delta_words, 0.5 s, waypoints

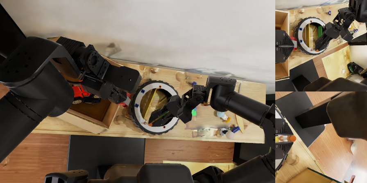R 320 856 -78, -48 71 -51, -72 1 69, 15. L 120 600 28, 52 82 -24, -42 0 -91, 0. Camera 1019, 28 96 7, 96 -28 0

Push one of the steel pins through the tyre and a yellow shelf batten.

R down 9 tipaway 0 close 3 L right 1 tipaway 0
